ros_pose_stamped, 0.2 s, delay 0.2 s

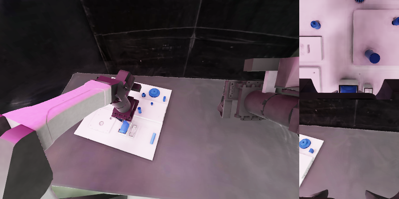R 330 -247 215, 73 1 -69, 1 -100 0, 74. L 357 131 43, 20 -4 -98, -27 -96 -1, 40. Camera 117 -6 566, 57 5 -82, 4 -100 -3
right_pose: {position: {x: 0.3298, y: -0.2469, z: 0.2148}, orientation: {x: -0.918, y: -0.007, z: -0.396, w: 0.003}}
right_gripper: {position: 0.0740}
left_pose: {position: {x: 0.3575, y: 0.1310, z: 0.0433}, orientation: {x: 0.985, y: -0.134, z: 0.104, w: 0.007}}
left_gripper: {position: 0.0398}

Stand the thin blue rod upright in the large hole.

right_pose: {position: {x: 0.3298, y: -0.2469, z: 0.2145}, orientation: {x: -0.918, y: -0.007, z: -0.395, w: 0.003}}
left_pose: {position: {x: 0.3440, y: 0.1317, z: 0.0661}, orientation: {x: 0.985, y: -0.129, z: 0.114, w: 0.014}}
